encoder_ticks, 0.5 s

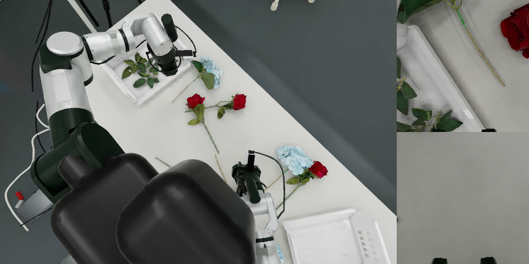R joints -26 -43 46 -105 -22 43 -72, 317 -95 94, 42 40 -82, 66 -75 -2, 23. L joints -43 76 -38 -82 81 66 109, 372 415 196, 8 -6 -100, -56 -83 0, 24. Camera 153 20 1056, 13 13 -98, 72 -69 0
1750,1564,2574,857,1799,2534,1227,23,1557,2914,1615,1116,2965,2797,3292,24

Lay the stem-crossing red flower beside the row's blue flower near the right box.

1727,1572,2595,851,1761,2538,1159,24,1557,2914,1615,1116,2965,2797,3292,24
